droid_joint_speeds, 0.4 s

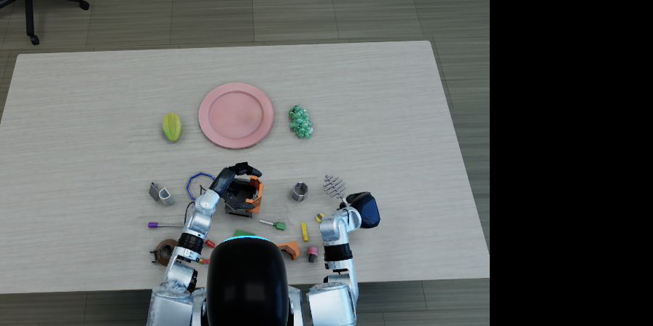R joints -26 -24 -3 -8 -23 79 -16, 276 -282 67, 62 35 -70, 48 -88 -1, 6, tips -50 77 117, -46 89 124, -62 41 42. L joints -37 8 -11 16 8 16 -16, 307 -26 125, -23 -94 -27, 97 -23 -1, 79, tips 11 40 134, 14 131 131, 45 43 58. Camera -10 0 1082, 38 0 -92, -4 -100 -1

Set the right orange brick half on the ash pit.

[0.00, 0.00, 0.00, 0.00, 0.00, 0.00, 0.00, 1.00, 0.000, 0.000, 0.000, 0.000, 0.000, 0.000, 0.000, 0.000, 0.000, 0.00, -0.03, -0.02, -0.20, 0.03, 0.22, 0.01, 0.62, 0.000, 0.000, 0.000, 0.000, 0.000, 0.000, 0.000, 0.000, 0.000]
